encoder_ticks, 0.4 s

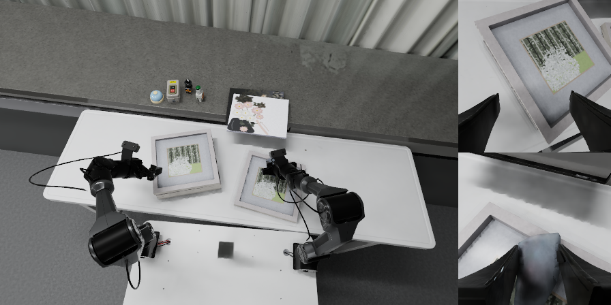R joints 19 97 -36 -1 -14 -1, 360 -174 42, 68 22 -70, 31 -95 0, 39. L joints 36 71 -41 -38 61 62, 245 310 154, 46 -34 -82, -29 -93 22, 85. Camera -110 6 1001, 46 1 -89, 7 -100 2
2268,3156,1641,2035,1887,2042,39,2454,2855,1582,1610,2739,2751,85

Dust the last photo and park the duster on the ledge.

2348,3075,1807,2036,1873,2034,0,2454,2855,1582,1610,2739,2751,85
